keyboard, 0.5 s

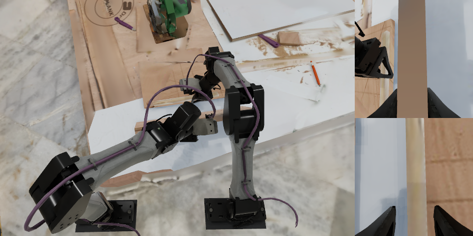R 57 796 440, -49 87 -9, -16 1 99, 38. L 61 696 287, 47 72 51, 14 51 -85, 22. Camera 829, -1 92 40, 100 1 0

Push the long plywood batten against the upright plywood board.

R> d2 r32 L> x22
